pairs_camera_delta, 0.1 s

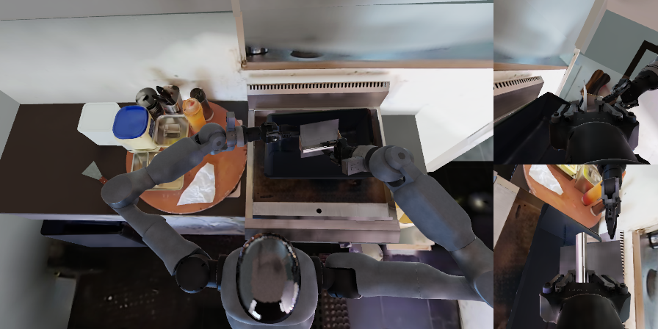R 270 -63 1026, -37 -22 90, -15 -94 -30, 21. L 171 -123 1022, 99 -10 4, 9 65 -75, 31. Camera 1297, -7 -36 -93

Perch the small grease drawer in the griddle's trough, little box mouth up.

R: position x=+0 y=+0 z=+0 grip=-21 | L: position x=+35 y=-2 z=+4 rotation rx=-0.5 ry=-0.5 rz=-0.1 grip=-3
